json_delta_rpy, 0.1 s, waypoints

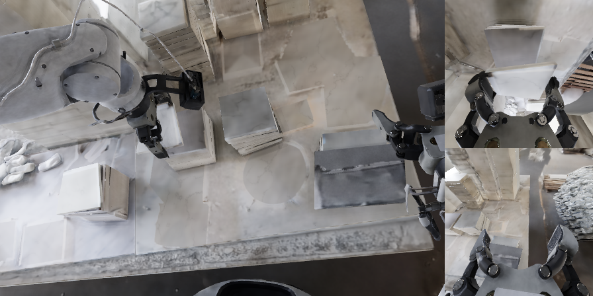R 452 -343 241, 93 26 -27, 27 -96 -1, 120. L 462 107 132, 0 0 -100, -97 -23 0, 108. Camera 193 -213 732, 34 28 -90, 9 -96 -26

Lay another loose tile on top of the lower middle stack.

{"left": {"position": {"x": 11.9, "y": -18.9, "z": -10.0}, "rotation": {"roll": -0.3, "pitch": 0.0, "yaw": -0.4}, "grip": 0.67}}
